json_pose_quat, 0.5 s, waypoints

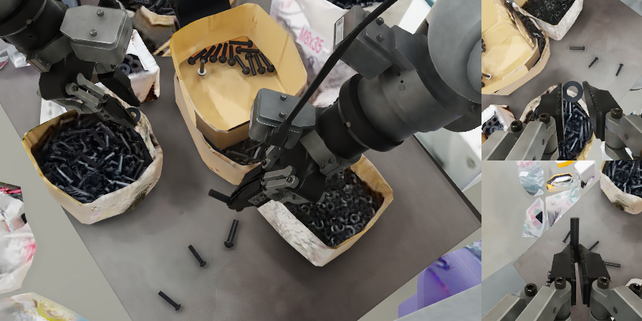R 273 37 228, 9 55 -83, 85 -47 -23, 7. L 397 108 243, -25 -43 -87, -86 50 0, 18. Camera 68 187 860, 35 -24 -90, -38 -92 10
{"right": {"position": [0.273, 0.037, 0.228], "rotation": [0.232, -0.839, -0.459, -0.178], "gripper": 0.007}, "left": {"position": [0.397, 0.108, 0.243], "rotation": [0.220, 0.481, -0.839, 0.128], "gripper": 0.018}}

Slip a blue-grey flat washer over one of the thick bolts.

{"right": {"position": [0.280, 0.059, 0.243], "rotation": [0.303, -0.741, -0.520, -0.298], "gripper": 0.000}, "left": {"position": [0.347, 0.122, 0.278], "rotation": [0.227, 0.510, -0.817, 0.145], "gripper": 0.000}}
